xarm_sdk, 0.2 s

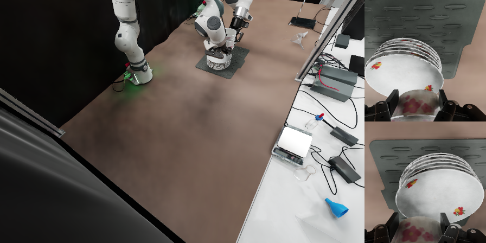R 468 -158 143, -1 56 -83, -100 0 2, 66. L 469 -69 151, -1 -57 -82, 100 -1 -1, 65. Camera 850 -1139 860, -36 42 -83, 83 55 -8
right.set_servo_cartesian([468.4, -157.6, 142.6, 178.9, 34.4, -90.7])
right.set_gripper_position(630)
left.set_servo_cartesian([469.3, -69.4, 151.1, -179.3, 34.6, 90.0])
left.set_gripper_position(621)

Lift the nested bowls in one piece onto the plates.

right.set_servo_cartesian([436.8, -139.6, 158.8, 179.9, 36.8, -89.6])
right.set_gripper_position(624)
left.set_servo_cartesian([437.2, -105.3, 155.4, -179.8, 36.7, 91.2])
left.set_gripper_position(624)
